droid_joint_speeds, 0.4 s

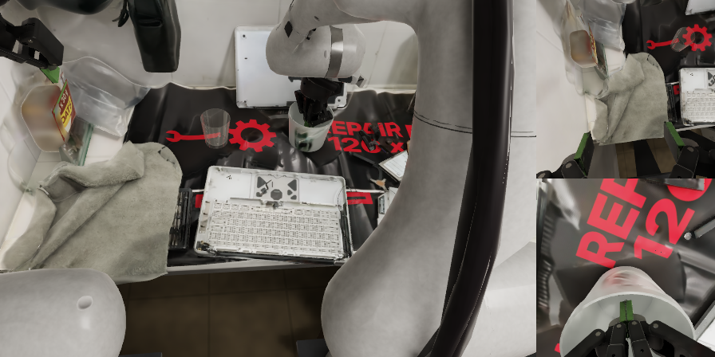R joints 7 27 -7 -119 5 145 63, 587 -221 47, -1 0 -100, -90 -43 1, 2. L joints 4 -62 5 -162 1 125 10, 345 269 371, 43 -1 -90, -2 -100 0, 87. Camera -125 -5 694, 64 -11 -76, -10 -99 6

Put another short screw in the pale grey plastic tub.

[0.01, 0.00, -0.01, 0.00, 0.00, 0.00, 0.01, 0.85, 0.00, 0.00, 0.00, 0.00, 0.00, 0.00, 0.00, 0.00]
